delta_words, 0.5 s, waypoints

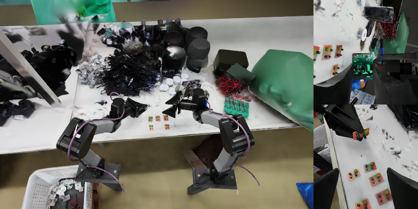R 69 844 507, -96 16 23, 26 26 93, 77. L -55 876 522, 62 37 69, 26 -93 27, 30. Camera 1003, 2 85 53, 100 -2 0

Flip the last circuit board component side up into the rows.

R left 33 down 17 near 9 tipaway 1 ccw 10 tipleft 8 open 1 L right 31 up 5 near 26 tipnear 1 cw 5 tipright 15 close 10
